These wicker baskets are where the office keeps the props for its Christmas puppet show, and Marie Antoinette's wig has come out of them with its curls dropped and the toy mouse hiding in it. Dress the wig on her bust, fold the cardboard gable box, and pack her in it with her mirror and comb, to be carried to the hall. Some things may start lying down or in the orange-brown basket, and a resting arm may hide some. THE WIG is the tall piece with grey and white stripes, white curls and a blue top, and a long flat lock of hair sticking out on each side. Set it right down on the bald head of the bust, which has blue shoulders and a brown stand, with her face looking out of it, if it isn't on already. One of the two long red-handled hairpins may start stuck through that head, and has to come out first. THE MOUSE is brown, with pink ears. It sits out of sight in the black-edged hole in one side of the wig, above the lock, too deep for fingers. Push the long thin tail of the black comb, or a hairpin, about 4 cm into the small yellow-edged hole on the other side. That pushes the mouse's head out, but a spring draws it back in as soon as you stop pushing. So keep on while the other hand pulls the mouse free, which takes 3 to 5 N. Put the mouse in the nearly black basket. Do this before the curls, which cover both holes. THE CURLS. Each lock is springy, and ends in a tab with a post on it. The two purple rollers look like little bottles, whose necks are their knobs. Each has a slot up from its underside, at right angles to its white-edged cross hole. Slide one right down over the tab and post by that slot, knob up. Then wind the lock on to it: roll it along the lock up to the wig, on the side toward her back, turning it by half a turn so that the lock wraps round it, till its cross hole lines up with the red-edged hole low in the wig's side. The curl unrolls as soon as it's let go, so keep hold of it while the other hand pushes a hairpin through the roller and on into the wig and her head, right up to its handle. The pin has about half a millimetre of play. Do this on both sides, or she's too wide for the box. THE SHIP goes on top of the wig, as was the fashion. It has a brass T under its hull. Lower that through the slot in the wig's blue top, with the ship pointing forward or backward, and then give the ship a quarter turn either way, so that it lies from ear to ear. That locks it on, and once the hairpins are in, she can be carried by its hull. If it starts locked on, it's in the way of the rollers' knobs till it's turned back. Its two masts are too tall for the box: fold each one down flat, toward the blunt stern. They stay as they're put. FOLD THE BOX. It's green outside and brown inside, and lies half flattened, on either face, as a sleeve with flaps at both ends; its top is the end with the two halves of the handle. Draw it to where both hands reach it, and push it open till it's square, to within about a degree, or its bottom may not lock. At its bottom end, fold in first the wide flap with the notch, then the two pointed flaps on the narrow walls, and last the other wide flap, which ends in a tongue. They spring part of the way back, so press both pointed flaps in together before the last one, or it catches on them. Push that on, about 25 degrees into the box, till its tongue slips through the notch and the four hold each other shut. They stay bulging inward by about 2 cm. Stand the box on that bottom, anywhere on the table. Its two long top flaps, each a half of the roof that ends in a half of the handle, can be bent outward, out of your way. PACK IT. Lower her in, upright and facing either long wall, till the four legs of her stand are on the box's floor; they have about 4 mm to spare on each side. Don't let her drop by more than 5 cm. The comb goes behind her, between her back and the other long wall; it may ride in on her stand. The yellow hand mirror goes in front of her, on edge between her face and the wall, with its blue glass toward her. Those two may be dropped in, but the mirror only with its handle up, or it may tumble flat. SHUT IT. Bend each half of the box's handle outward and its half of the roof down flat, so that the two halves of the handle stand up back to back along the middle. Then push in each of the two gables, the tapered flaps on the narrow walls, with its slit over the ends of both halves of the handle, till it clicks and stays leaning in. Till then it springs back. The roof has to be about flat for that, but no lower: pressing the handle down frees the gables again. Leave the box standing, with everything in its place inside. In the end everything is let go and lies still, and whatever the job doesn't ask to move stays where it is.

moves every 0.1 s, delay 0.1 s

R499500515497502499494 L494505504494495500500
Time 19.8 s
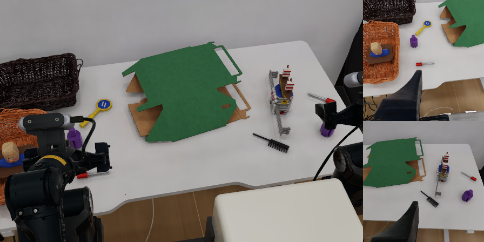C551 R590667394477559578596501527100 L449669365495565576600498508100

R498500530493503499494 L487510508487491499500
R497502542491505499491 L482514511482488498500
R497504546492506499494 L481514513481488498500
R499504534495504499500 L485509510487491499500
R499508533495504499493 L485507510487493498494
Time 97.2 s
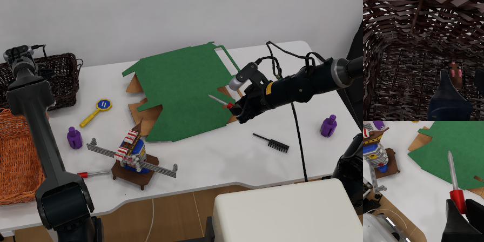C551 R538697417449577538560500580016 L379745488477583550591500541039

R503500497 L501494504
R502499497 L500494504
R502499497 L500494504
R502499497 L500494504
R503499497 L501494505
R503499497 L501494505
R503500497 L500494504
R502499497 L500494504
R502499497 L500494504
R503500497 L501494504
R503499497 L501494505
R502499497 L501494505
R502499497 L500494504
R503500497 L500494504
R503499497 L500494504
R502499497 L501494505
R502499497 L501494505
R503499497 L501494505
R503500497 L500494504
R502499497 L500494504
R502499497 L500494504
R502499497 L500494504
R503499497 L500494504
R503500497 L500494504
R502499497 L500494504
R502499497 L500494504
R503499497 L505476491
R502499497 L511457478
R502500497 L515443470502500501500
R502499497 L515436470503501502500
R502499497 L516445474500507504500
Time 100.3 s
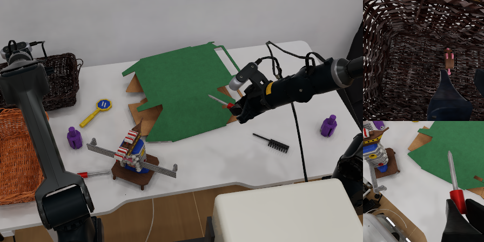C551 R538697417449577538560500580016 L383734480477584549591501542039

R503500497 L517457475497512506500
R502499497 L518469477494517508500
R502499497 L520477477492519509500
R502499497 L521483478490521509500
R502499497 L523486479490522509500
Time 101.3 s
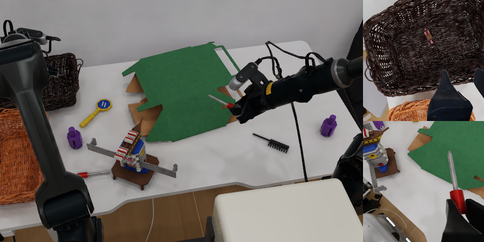C551 R538697417449577538560500580016 L396713462482588543597523494039

R502499497 L522499478489524507500
R502500497 L522501478489524507500
R502500497 L522502477489524506500
R501501498 L522503477489524506500
L521504477489525506500
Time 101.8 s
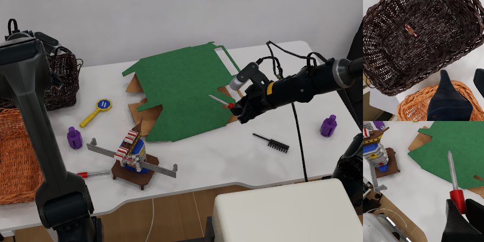C551 R539696417449577538560500580016 L403713454486592536588529461039

L521504477489525505500
L521505477489525505500
L521507477489525504500
L521508476488525503500
L521510476488525503500
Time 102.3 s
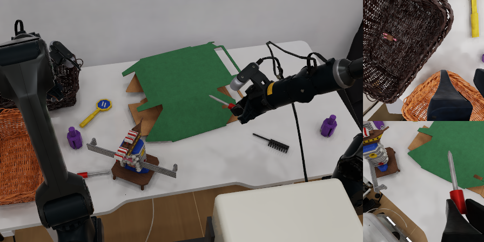C551 R539697417449577538560500580016 L410714447490596528568527432039

L521512476488525502500
L520514476488525501500
L520515476488525501500
L519517477488523500500
L518518479488521499500
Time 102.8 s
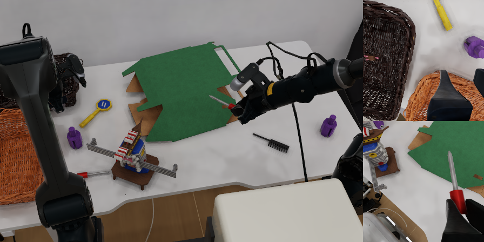C551 R539697417449577538560500580016 L416718440495598517542518411039

L515518481489518499500
L511515484492512499500
L510513486493509499500
L510513487493508499500
L510513487493509499500
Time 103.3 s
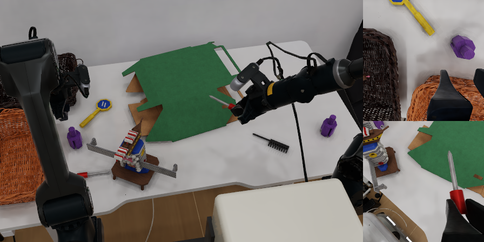C551 R539697417449577538560500580016 L419722436497599510526511404039

L510513486493509498500
L509512487493508498500
L509512487493508498500
L509512487493508499500
L508509489494506499500
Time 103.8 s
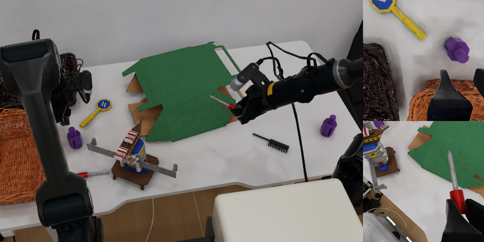C551 R539697417449577538560500580016 L421725434498600506517506402039

L507507491496504499500
L506505491496503499500
L505505492496502499500
L505505492497502499500
L505505492497502499500
L505505492497502499500
L505505493497502499500
L505505493497502499500
L504504494497502499500
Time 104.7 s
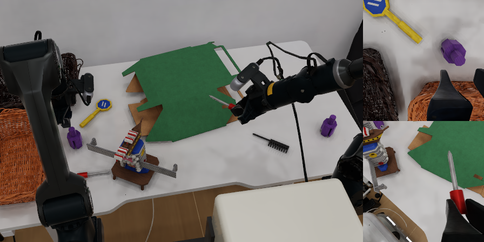C551 R539697417449577538560500580016 L422726433499600504514504401039

L504504494497502499500
L504504494497501499500
L504503495
L504503495
L504503495
L503503496
L503503496
L503503496
L503503496
L503503496
L503502497
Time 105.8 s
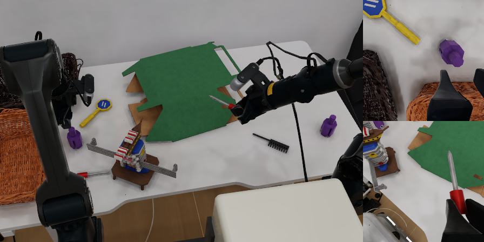C551 R539697417449577538560500580016 L422727432499600502514502401039

L502501498
L502501498
L501501498
L501501498
L503510498499503500500
L504518498498505499500
L505522498498506499500
L504516499499505500500
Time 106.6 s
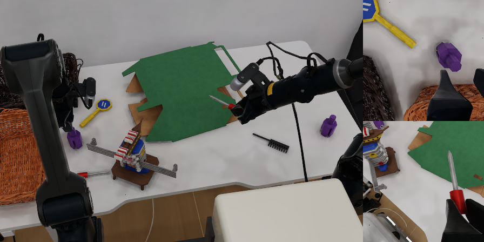C551 R539697417449577538560500580016 L423730431500600499511499401039

L502513500501503500500
L501512501
L501512500
L501510499500501500500
L501509499
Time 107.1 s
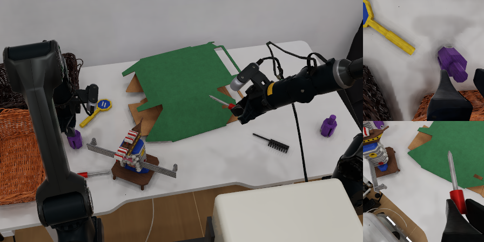C551 R539697417449577538560500580016 L424735431500600499508499400039

L501509500
L501511500
L501510500
L500507500
L501504500
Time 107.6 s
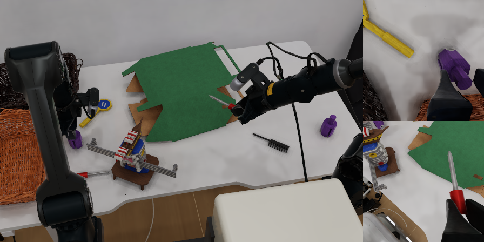C551 R539697417449577538560500580016 L424738431500600499508499400039

L501503500
L501502499
L501502499500501500460
L501502499500501500460
L501502500500501500475
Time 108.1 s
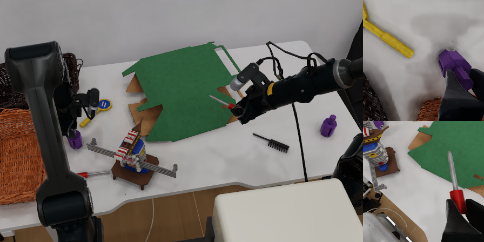C551 R539697417449577538560500580016 L424739431500600499508499400021

L501502500500501500484
L501502500500501500484
L501502500500501500484
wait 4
L501478498501500500490
L501456496502499500490
L502437489505497501490
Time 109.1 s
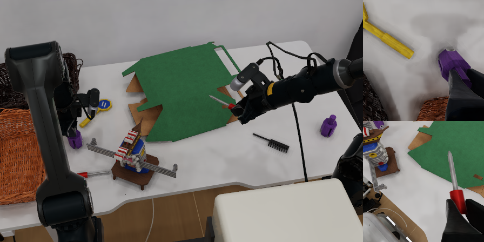C551 R539697417449577538560500580016 L424737430500600499506499400017

L502427484508495502490
L505428479511494503490
L507431476512493503490
L513434474513495502490
L517435473514496502490
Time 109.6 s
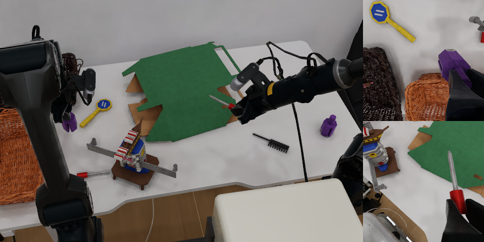C551 R539697417449577538560500580016 L426710425496599513510513401017

L525439471515498501490
L530443470516500501490
L538450469516503499490
L544455469516506498490
L543465472513508497490
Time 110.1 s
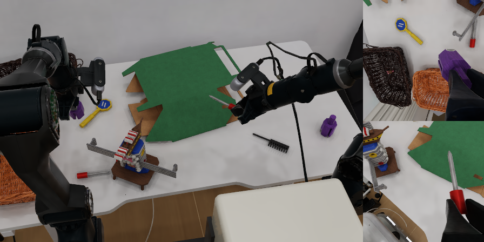C551 R539697417449577538560500580016 L439687413496594533506533406017

L540472476511508496490
L536478479509509496490
L524485485507505497490
L524486485506506496490
L528486484505508495490
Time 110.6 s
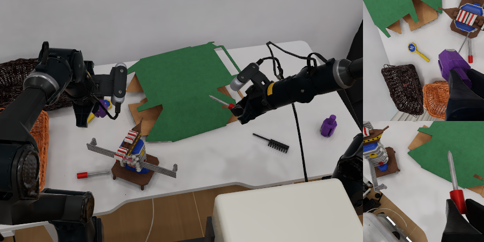C551 R539697417449577538560500580016 L454678405506589545494545411017

L534484483506511495490
L538486481504512494490
L539488481502512494490
L537489482501512494490
L537494483499512496490
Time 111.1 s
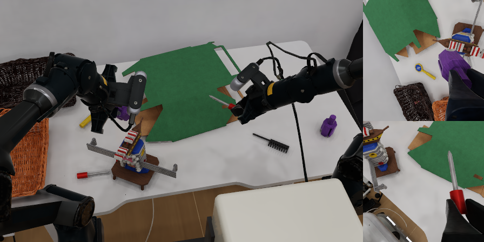C551 R539697417449577538560500580016 L469675398520587546480550416017

L538496484497512497490
L538498486496511497490
L537505491493508500490
L536513494490506503490
L531514496490504504490
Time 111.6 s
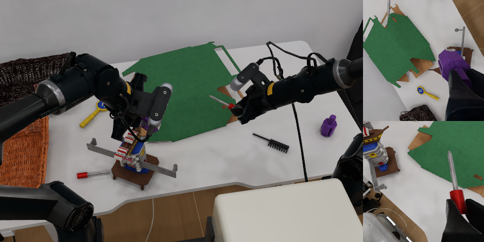C551 R539697417449577538560500580016 L485677391529589535464544418017

L525521500489502506490
L522526503488500508490
L518525505489498508490
L514527507489496508490
L511528508490495508490
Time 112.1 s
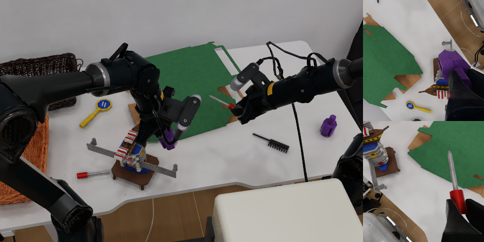C551 R539697417449577538560500580016 L495689391518597517456524413017

L509528509491495508490
L506517507494495505490
L504513507496496504490
L504511508497496504490
L504512508497496504490
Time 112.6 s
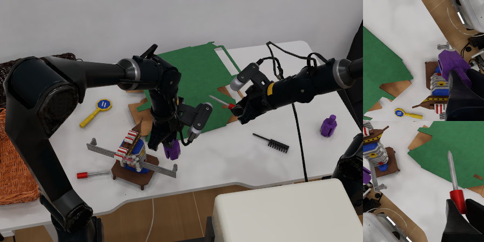C551 R539697417449577538560500580016 L498700393508599507457509410017

L503510508497496503490
L502507506497496502490
L502503506498496502490
L501502506499496502490
L500503506499496502490
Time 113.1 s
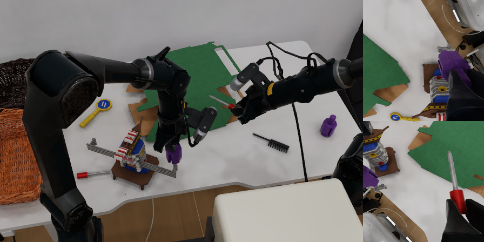C551 R539697417449577538560500580016 L499705394503600502458503409017

L500503506498496502490
L500503506498496501490
L499500505499496501490
L498497505500497500490
L499495504501497500490
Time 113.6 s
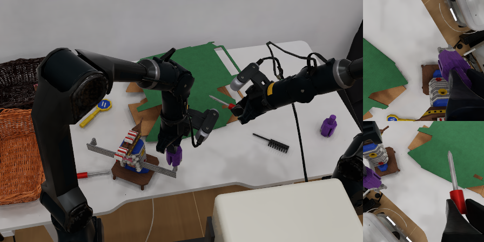C551 R539697417449577538560500580016 L499708395500600500459500409017

L499495505501497500490
L499495505501497500490
L499495504501497499490
L499495504
L499495504
L499495504
L499495504
L499495504
L499495504
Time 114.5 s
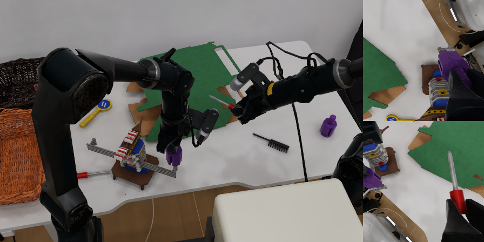C551 R539697417449577538560500580016 L499708395500600500460500408017

L499496503
L500496502
L500496501
L500496501
L500497501
L500497501
L500497501
L500497501
L500497501
L500497501
L500498501
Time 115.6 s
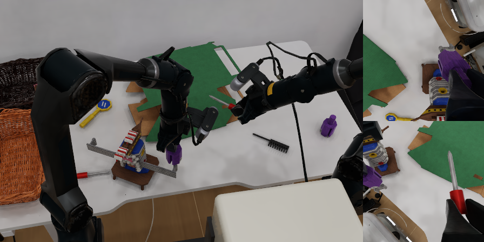C551 R539697417449577538560500580016 L499708395500600500461500408017

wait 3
L501503501
L502506501500499500490
L503508501
L503511501500498501490
L503513501
L504514501500498501490
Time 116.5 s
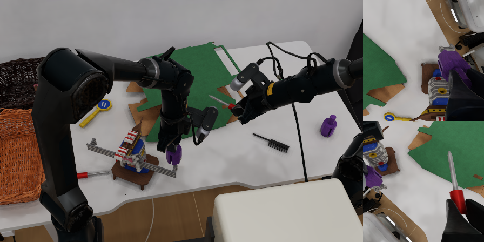C551 R539697417449577538560500580016 L499709396500600500464500407017

L504511500
L504508500
L503506499
L503506499
L503505499
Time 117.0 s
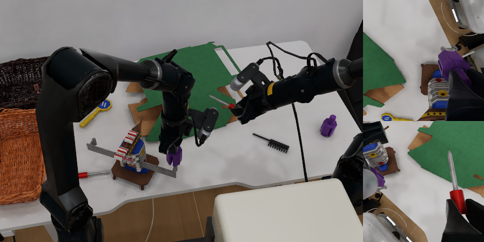C551 R539697417449577538560500580016 L500710396499600500466500406017

L503505499
L503505499
L503505499
L503505499
L503504499
L502502499
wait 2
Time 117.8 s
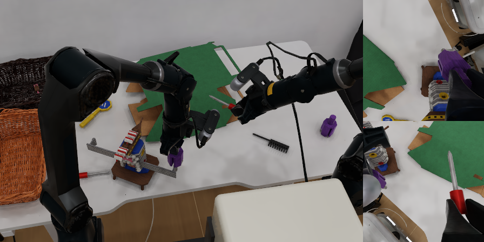C551 R539697417449577538560500580016 L500712396499600500465500406016

hold
L500504499
L500508499499501500490
L500511499
L499512499
L498513498
L497514498
L496517497
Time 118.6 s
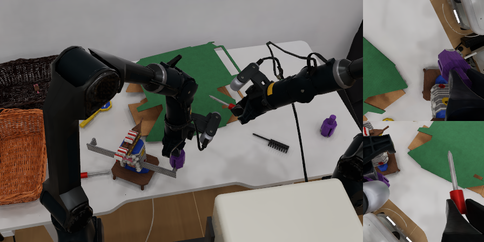C551 R539697417449577538560500580016 L501715397500600500465500406016

L495519498
L496521498
L496520499
L497517499
L497510499
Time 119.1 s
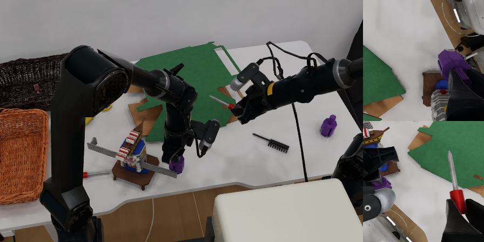C551 R539697417449577538560500580016 L501721396499600500464500407016

L497509499
L497509499500500499490
L497511499
L497512499
L497509499
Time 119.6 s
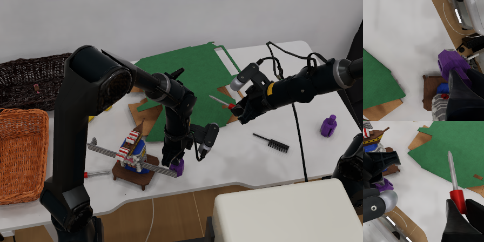C551 R539697417449577538560500580016 L501725396500600500464500407016

L497506499
L496503498
L496502498
L496502498
L496502498
L496502498
L496502498
L496502498
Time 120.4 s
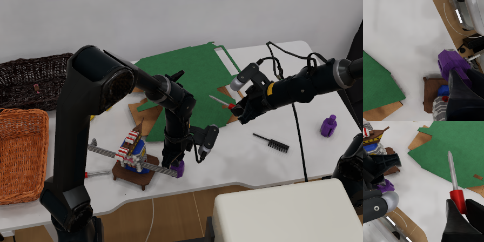C551 R539697417449577538560500580016 L501726396500600501464501407016

L497501499
L498500499
L498500499
L498500499
L499500499
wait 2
L498501502499492500490
L496502504499484501490
L496502506499477501490
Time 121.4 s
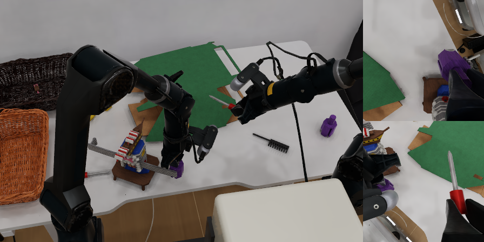C551 R539697417449577538560500580016 L500727396500600500466500406017

L496502508499474501490
L496502509499473501490
L496501509499473501490
L495501508499473501490
L495501508499473501490
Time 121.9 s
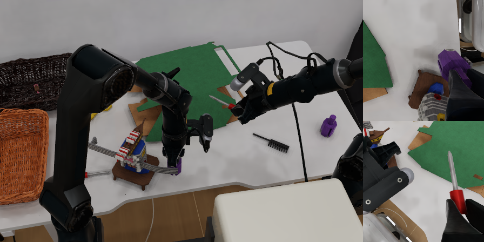C551 R539697417449577538560500580016 L499727400500600500499500400017

L494500507499473501490
L494500506499473501490
L494501506499473501490
L494501506499473501490
L494501506499473500490
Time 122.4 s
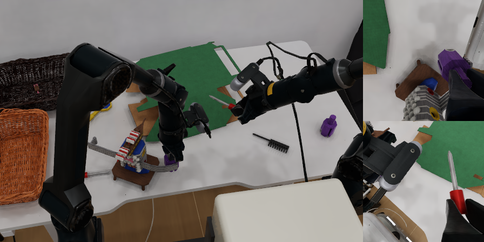C551 R539697417449577538560500580016 L497727403500600500534501406017

L493501505499473500490
L493501505499473500490
L494501504499472501490
L494501503499472501490
L493501503499472500490
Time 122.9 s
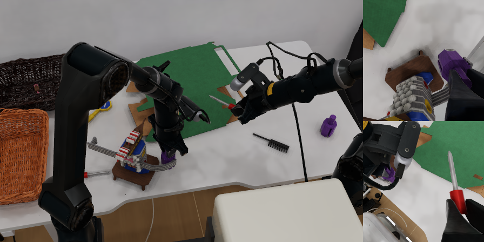C551 R539697417449577538560500580016 L494727405499600500565500424017

L492501504499473500490
L492501503499474500490
L492501501499473501490
L492501500499473501490
L492502499499473500490
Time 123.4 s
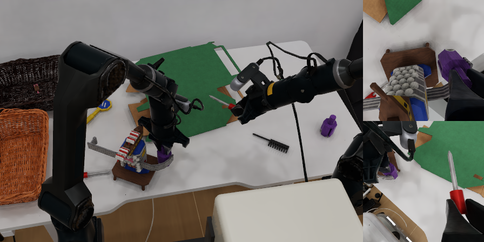C551 R539697417449577538560500580016 L492727406499600499588500452017

L492502499499473500490
L492502499500473500490
L492502499500473500490
L493502499500473500490
L493502499500473501490
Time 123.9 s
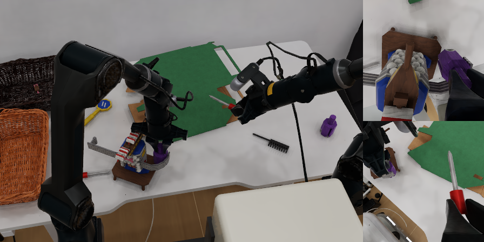C551 R539697417449577538560500580016 L489727406499600499599500485017

L493502499500473501490
L493502499500473500490
L493502498500473500490
L493502498500473500490
L494502498500473500490
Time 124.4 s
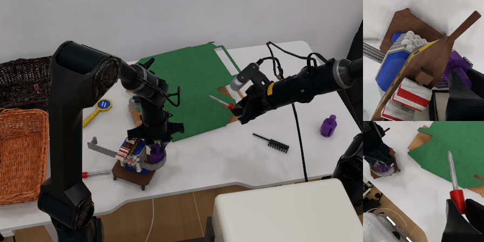C551 R539697417449577538560500580016 L486727406499600498598501521017

L494502498500473500490
L494502498500473500490
L494502498500473500490
L495502497500473501490
L495502497501473501490
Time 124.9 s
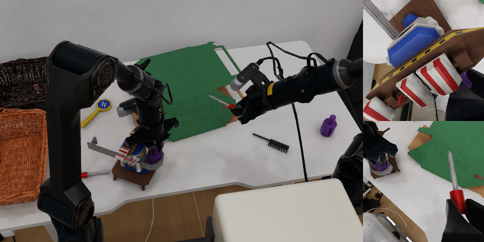C551 R539697417449577538560500580016 L485727405500600497584502554017

L495502497501473501490
L495502497501474500490
L496502497500474500490
L496502497500474500490
L497502497500476500490
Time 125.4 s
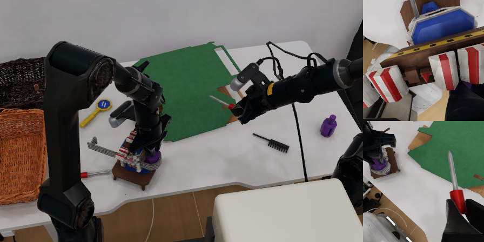C551 R539697417449577538560500580016 L483727403500600498560502580017

L497502497500478500490
L498502498501483500490
L498502499501487501490
L498502500501492501490
L499502501501496500490
